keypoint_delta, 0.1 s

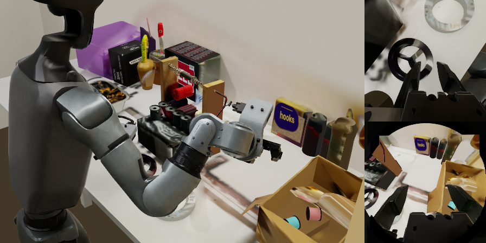R 156 515 712, 38 60 70, 86 4 -50, 82. L -146 669 841, 50 85 -15, -28 0 -96, 32. Camera 708, 0 53 85, 100 0 0

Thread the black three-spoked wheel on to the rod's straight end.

R500500500500500500500500500 L501505498498499496501499505
